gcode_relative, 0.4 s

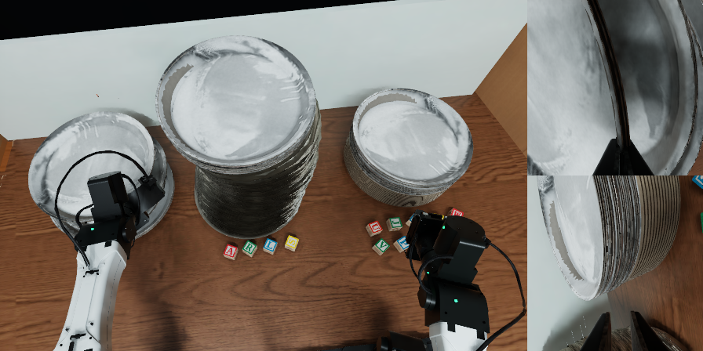R 271 -337 230, 79 -25 -57, -54 17 -82, 14. L 397 329 183, 60 27 -76, -60 -47 -64, 4. Camera 54 11 912, 46 -3 -89, -10 -99 -2

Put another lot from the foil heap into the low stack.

T1 G91 G1 X0.0 Y0.0 Z0.0 A0.0 B0.0 C0.0 S12.7
T2 G91 G1 X0.4 Y-0.2 Z-0.1 A0.0 B0.0 C0.0 S0.2
